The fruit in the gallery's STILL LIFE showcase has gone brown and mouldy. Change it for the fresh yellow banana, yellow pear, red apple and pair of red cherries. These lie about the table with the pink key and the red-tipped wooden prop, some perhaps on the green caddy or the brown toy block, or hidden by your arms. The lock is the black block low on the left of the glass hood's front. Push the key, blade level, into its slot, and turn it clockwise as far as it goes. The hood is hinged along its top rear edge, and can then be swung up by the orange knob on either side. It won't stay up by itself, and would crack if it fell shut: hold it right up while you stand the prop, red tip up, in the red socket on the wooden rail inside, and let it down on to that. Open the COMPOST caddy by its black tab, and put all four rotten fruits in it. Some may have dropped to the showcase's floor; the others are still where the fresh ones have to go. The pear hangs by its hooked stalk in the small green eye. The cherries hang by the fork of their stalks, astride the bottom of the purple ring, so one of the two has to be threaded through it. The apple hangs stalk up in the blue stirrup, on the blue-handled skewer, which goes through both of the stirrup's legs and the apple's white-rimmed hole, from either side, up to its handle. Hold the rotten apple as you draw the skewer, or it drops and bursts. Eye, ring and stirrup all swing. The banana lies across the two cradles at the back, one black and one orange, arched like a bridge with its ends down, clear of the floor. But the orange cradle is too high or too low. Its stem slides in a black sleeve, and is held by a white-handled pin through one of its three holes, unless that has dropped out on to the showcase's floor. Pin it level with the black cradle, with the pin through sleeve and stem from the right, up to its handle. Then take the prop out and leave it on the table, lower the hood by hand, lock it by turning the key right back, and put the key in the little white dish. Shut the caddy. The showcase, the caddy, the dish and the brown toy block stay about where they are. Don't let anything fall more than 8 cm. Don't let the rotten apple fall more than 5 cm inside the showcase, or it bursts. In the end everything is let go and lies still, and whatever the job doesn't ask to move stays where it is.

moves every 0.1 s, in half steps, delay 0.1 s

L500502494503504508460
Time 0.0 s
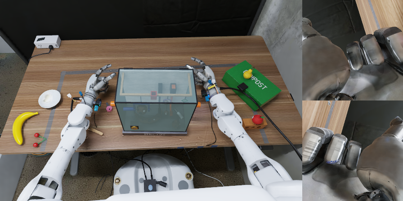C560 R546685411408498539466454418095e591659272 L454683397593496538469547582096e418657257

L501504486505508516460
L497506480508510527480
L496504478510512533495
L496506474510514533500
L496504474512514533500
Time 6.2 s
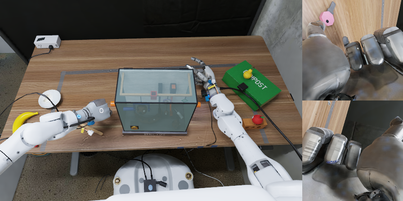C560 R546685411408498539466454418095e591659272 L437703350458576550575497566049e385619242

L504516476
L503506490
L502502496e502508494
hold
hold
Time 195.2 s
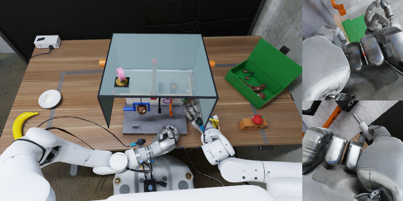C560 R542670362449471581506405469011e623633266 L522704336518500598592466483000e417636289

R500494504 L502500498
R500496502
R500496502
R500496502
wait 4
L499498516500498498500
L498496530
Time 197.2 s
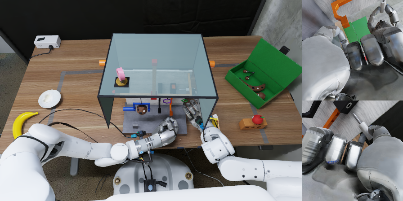C560 R542669362449470581506405469011e623633267 L522704346519500598592466483000e419635292

L500498504
hold
hold
L500494502
L500490504
L497492510
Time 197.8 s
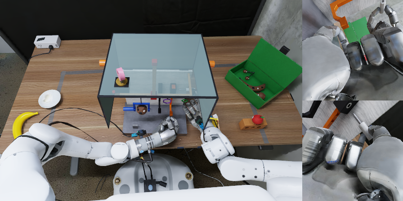C560 R542669362449470581506405469011e623633267 L523702346519500598592465482000e419635292

L495496514
L495492512
L495488512
L495482514
L495478514
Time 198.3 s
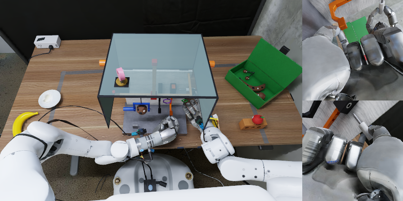C560 R542669362449470581506405469011e623633267 L523701346520501598592466482000e418633293

L495478516
L495476518
L493476518
L493474520
L492476522
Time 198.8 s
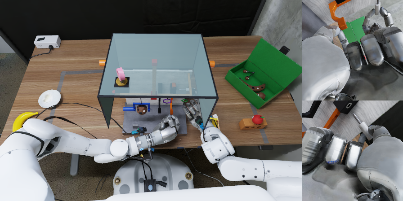C560 R542669362449470581506405469011e623633267 L523698346520501598592466481000e416631294

L492474522
L492478522
L492482522
L492486522
L492486522
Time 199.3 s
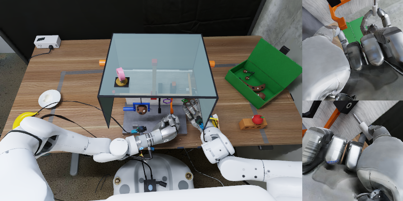C560 R542669362449470581506405469011e623633267 L523697346521501598592466481000e416629295

L492486522
L492486522
L493488520
L493488520
L493486520
L493486520
L493488520
L495488520
L495488520
L494482522
L494478524
L492478524
L492480524
L492482524
L494484524
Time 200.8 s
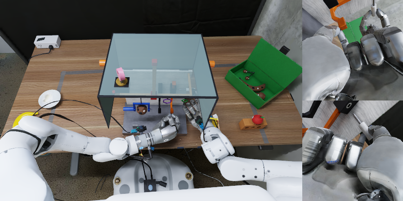C560 R542669362449470581506405469011e623633267 L523696346521502598592466481000e415628295

L494484524
L494484524
L492484524
L492484524
L494484524
L494484524
L494484524
L494484524
L494484524
R494500500 L494484524
R488500497500498502492 L494482524
R488500497 L494482526
R488502497500498502492 L492480526
R484500497500496502492 L492480526
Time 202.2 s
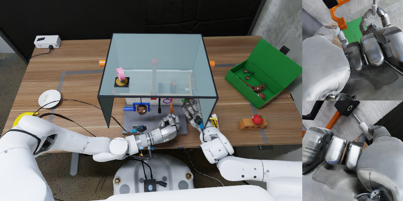C560 R541669362449470580507405469011e623633267 L523696346521502598592466481000e415628295

R488500497 L494480526
R496500498 L494480526
L494478526
L492478526
L492480526
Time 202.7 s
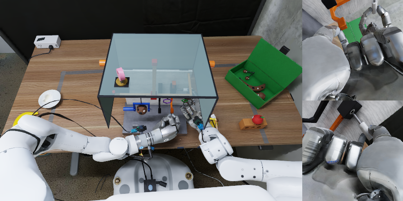C560 R539669362448470579508405469011e623633267 L523695346521502598592466481000e415628295

L492482526
L492482526
L492482526
L492482526
L492482526
L492482526
L492482526
L492482526
L492482526
L492482526
L492482526
R498502500 L492480526
R496502500 L492478528
R494500500 L494478528
R494502500502500500492 L492480528502494498500
R490502499 L492480528502494498500
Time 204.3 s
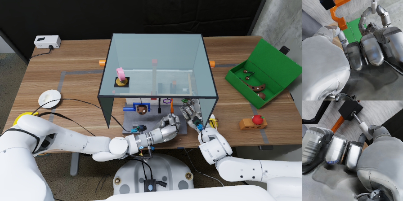C560 R538669361447469579508405469011e622634267 L523695346521502598592466481000e415627295

R488504499 L492480528502494498500
R486502501 L492480528502494496500
R484502501 L492480528502494496500
R484502501 L492480528504494496500
R484502501 L492480528504494496500
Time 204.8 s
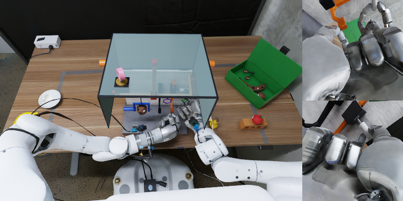C560 R535669361448468579509406468011e620637268 L523695346521503598592467481000e414627295

R490502501 L492480528502494498500
R496502500 L492480528502494498500
L492480528504494496500
L492482528504494496500
L492482528502494496500
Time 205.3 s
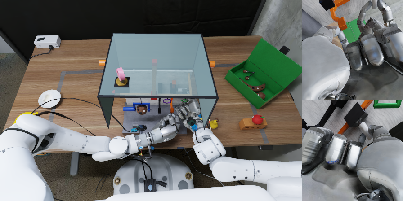C560 R533669361448468579509406468011e619638268 L523695346521503598592467481000e414627295

L494480528502494496500
L494480528502494496500
L494482528504494498500
L494482528504494498500
L494480528504494496500
L494480528502494496500
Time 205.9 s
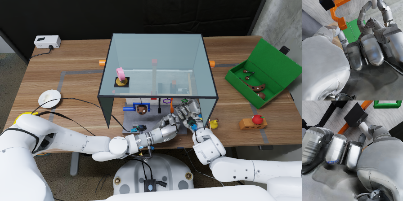C560 R533669361447468579509406468011e619639268 L523695346521503598592467481000e414627295

L494482528502494496500
L494482528502494496500
R494502502 L492480528504494498500
R488502501 L492480528504494498500
R484500499 L494482528502494496500
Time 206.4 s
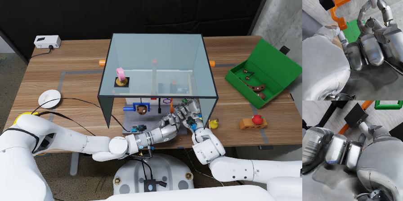C560 R532669361447468579508406468011e618639268 L523695346521503598592467481000e414627295

R484502499 L494482528502494496500
R490502499 L492480528504494496500
R494502500 L492480528504494498500
R494500500 L494482528502494498500
R494502500 L494482528502494496500
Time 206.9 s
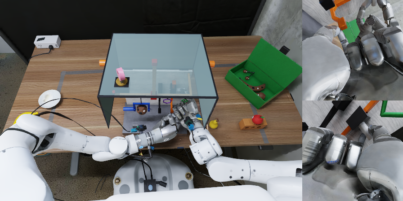C560 R531669361448468579508406468011e617641269 L523695346521503598592467481000e414627295

R494502500 L492480528504494496500
R494500500 L492482528504494496500
R494500500 L492482528502494496500
R494502500 L494482526502494498500
R494500500 L494482526502494498500
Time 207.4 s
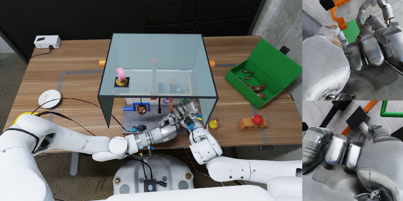C560 R531669362448468579508406468011e617641269 L523695346521503598592466481000e414627295

R494500500 L492480528504494498500
R494500500 L492482528504494496500
R494500500 L492482528504494496500
R494500500 L492482526502494496500
R494500500 L494482526502494498500
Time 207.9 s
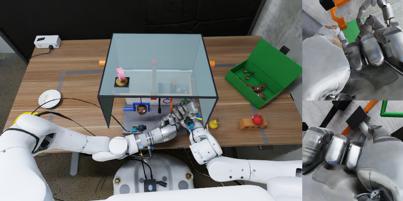C560 R531669362448468579508406468011e617641269 L523695346521503598592466481000e414627295

R494500500 L494482528502494498500
R494500500 L492480528504494498500
R494500500 L492482528504496496500
R494500500 L492482528504496496500
R494500500 L492482528502494496500
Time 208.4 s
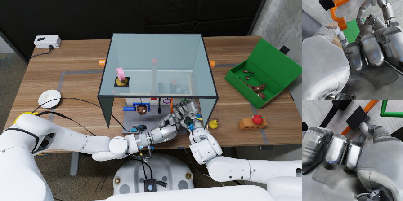C560 R531669362448468579508406468011e617641269 L523695346522503598592467481000e414627295

R494500500 L494482526502494498500
R494500500 L494482526502494498500
R494500500 L492480528504494496500
R494500500 L492482528504494496500
R494500500 L492482528502494496500
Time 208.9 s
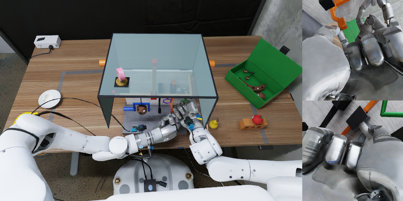C560 R531669362448468579508406468011e617641269 L523695346522502598592467480000e414627295

R494500500 L494482526502494498500
R494500500 L492482526502494498500
R494500500 L492480528504494496500
R494500500 L492482528504494496500
R494500500 L492482526502494496500
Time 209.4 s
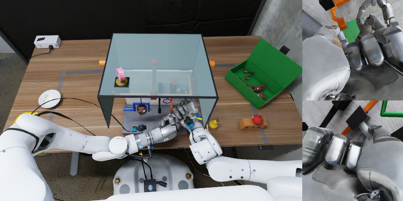C560 R531669362448468579508406468011e617641269 L523695346522502598592467481000e414627295

R494500500 L494482526502494498500
R494500498 L494482526502494498500
R494500498 L492482528504494496500
R494500500 L492482528504494496500
R494500500 L492482526502494496500
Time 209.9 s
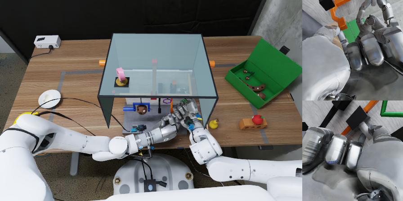C560 R531669362448468579508406468011e617641269 L523695346521502598592466481000e414627295

R494500500 L494482526502494498500
R494500500 L494482526502494498500
R494500498 L494482528504494498500
R494500498 L492482528504494496500
R494500500 L492482526502494496500
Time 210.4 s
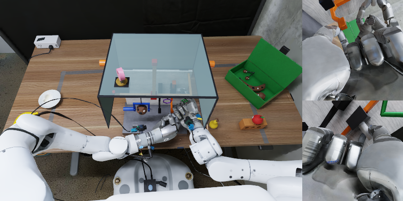C560 R531669362448468579508406468011e617641269 L523695346521502598592467481000e414627295

R494500500 L494482526502494496500
R494500498 L494482526502494498500
R494500498 L494482526502494498500
R494500500 L492482528504494496500
R494500500 L492482528504494496500
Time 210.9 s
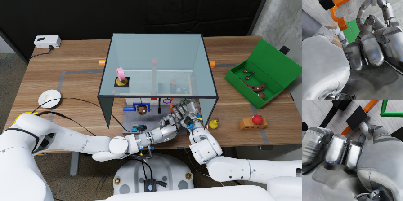C560 R531669362448468579508406468011e617641269 L523695346521503598592467481000e414627295

R494500498 L492482526502494496500
R494500498 L494482526502494498500
R494500500 L494482526502494498500
R494500500 L494482528504494498500
R494500498 L492482528504494496500
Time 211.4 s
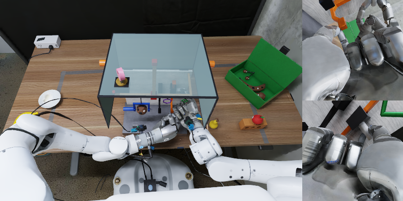C560 R531669362448468579508406468011e617641269 L523695346521503598592467481000e414627295

R494500498 L492482526502494496500
R494500500 L494482526502494496500
R494500500 L494482526502494498500
R494500498 L494482526502496498500
R494500498 L494482528504496496500
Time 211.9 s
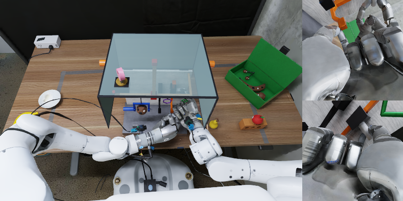C560 R531669362448468579508406468011e617641269 L523695346521503598592466481000e414627295

R494500500 L492482528504494496500
R494500500 L492482526502494498500
R494500498 L494482526502494498500
R494500498 L492482526504494496500
R494500500 L492482528504494496500
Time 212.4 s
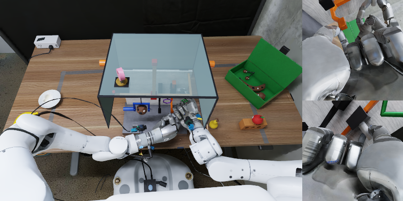C560 R531669362448468579508406468011e617641269 L523695346521503598592467481000e414627295

R494500500 L492482526502494496500
R494500498 L494482526502494498500
R494500498 L494482526502494498500
R494500500 L494482526504494498500
R494500500 L492482526504494496500
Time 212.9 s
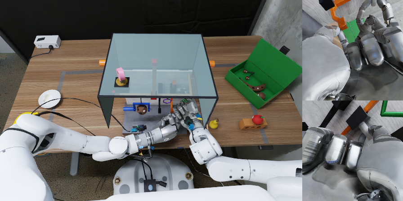C560 R531669362448468579508406468011e617641269 L523695346521503598592467481000e414627295

R494500498 L492482526502494496500
R494500498 L494482526502494496500
R494500500 L494482526502494496500
R494500500 L494482526502494498500
R494500498500498500520 L494488526502494498500
R494500498500498500520 L494494526504496496500
R494500500500498500514 L492496524504496496500
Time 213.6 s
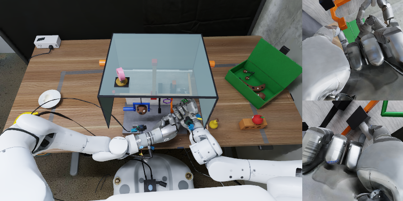C560 R530670361447469579508405468024e617641269 L523695346521502598592466481000e414627295

R500496502 L492496524502494498500
R502496502
hold
hold
hold
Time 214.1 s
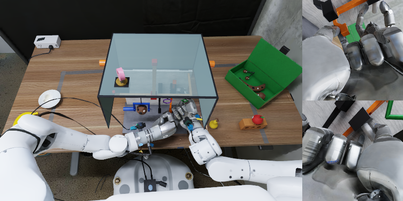C560 R530669361447469579508406468026e617640268 L522694350519501598592466483000e415628295

R513506485 L503510492500500500540
R526512470 L501520488500500500540
R531522456 L501520458500500500532
R533524452498502500500 L501518430498502502513
R541518453504502496500 L488516419494498498505
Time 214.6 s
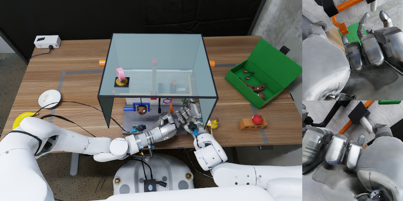C560 R535670356448467579509406467026e620638265 L522695346517499598592465483044e415630294

R549512453509500493500 L471512428492490495500
R562508476513500491500 L452510440490484493500
R568502497515500489500e528462474 L443508452489480491500
R570496509515500487500e523462480 L439508462489480491500
R569492517513500487500 L442508466489480491500e466516445
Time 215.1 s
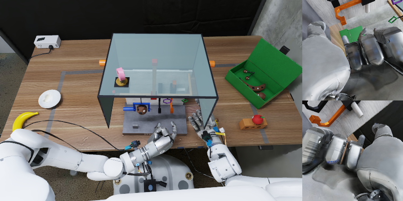C560 R550670351445461574502411455026e627630258 L512694333504504600590457498047e408633285

R569490523511500487500 L440506474489478489500e468514446
R568484529513500487500 L438508474489478489500
R541488519509500493500 L434510473487476489500
R516496507 L429504477487474489500
L447506478491482491500
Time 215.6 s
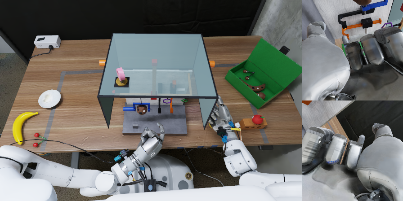C560 R562667356442459571496415448026e630622257 L496692330483513598583448521047e402635274

L447506482491480491500
L435502485489474489500
L451504483491482491500e481504453
Re501504488 L449506482491482491500e482506449
Re501504486 L433510483487474487500
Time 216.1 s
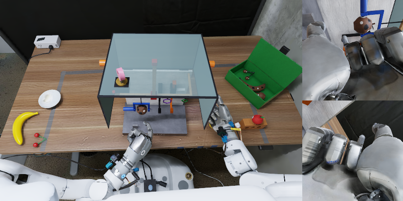C560 R562667356442459571496415448026e630622257 L483690329467521592572442538047e398636266

R500504496 L447512482489480491500
R498506498 L453508485491482491500
L438504492491476487500
L454506493493482491500e489502459
L454508493491482491500e489502455
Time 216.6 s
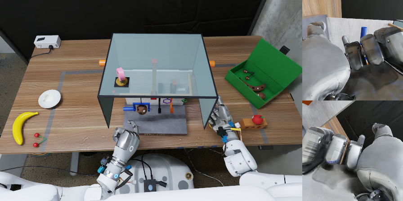C560 R562668356442460571496415448026e630622256 L470690329453531583557438555047e396636259

L439514490487474487500
L455514487489482491500
L458510495491482489500
Re501504486 L442508504491474485500e494502468
Re499504484 L458506503493482491500e494502466
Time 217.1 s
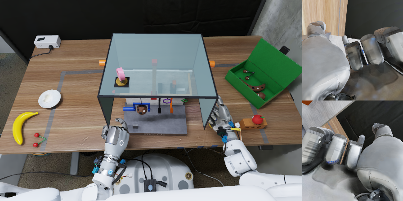C560 R562667356442460571496415448026e630622256 L457690331442542570537437568047e395636254

R502502496 L459516489491484491500
R500502498 L442518496487476487500
L456508505493482489500
R500496502 L459504507495484490500e498502474
L443508512491476487500e498502470
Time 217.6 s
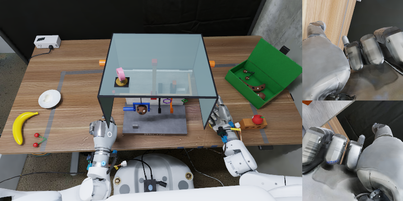C560 R562668356442460571496415448026e630623254 L444691334435552556517439577047e394636250

L458516495491482491500
L461520491491482489500
Re499504486 L445514506491476485500
Re499504484 L457506511495482490500e497500482
R502502498 L455500513497484490500e498500478
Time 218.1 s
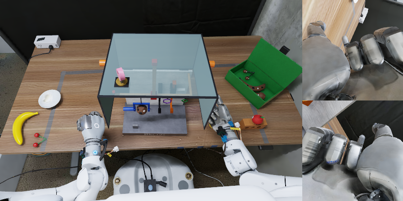C560 R562667356442459571496415448026e630624253 L429692339432563538492443581047e393636247

L446518498491478483500
L454520495493482489500
L453504509497484490500
L439506512495478486500e495492490
L449498514499482490500e497496484
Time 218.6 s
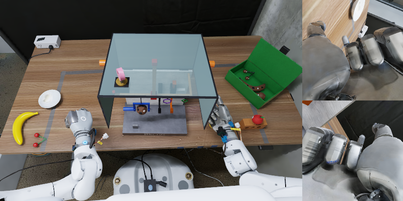C560 R562668356442460571496415448026e630624252 L417695340435573523471449581047e392635246

Re499504484 L454510499497484488500
Re499504482 L444526492491480483500
R504500498 L449502508497484488500
L449504506497484488500
L440514500495480486500
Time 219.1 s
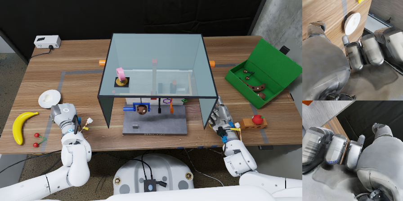C560 R562668356442460571496414448026e630625250 L401696344444582509449457575047e391632244

L446510500497482488500
L446514496495484488500
Re497506484 L438514498495482484500
Re497508482 L442506502497484488500e500500478
R502502498 L442506500497484488500e504510472
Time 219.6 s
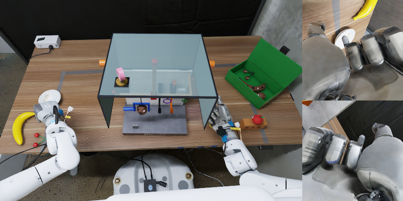C560 R562667356442460571496415448026e630625249 L387696346454589499432466565047e389630243

R500504498 L439530484493480481500
L445532482493482483500
L440516492497484486500
L434514495497484484500e510516479
L434514493497484484500e511520483
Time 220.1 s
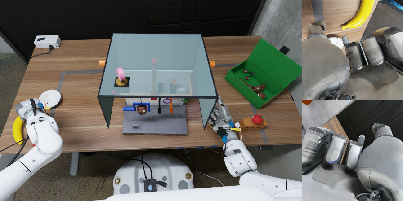C560 R562668356442460571496415448026e630625248 L371697347469595492419478553047e389630239

Re497506482 L439528484495482482500
Re497508480 L441526484495482482500
R504500498 L438510494499484484500
L462508497499490490500
L470506498499492492500
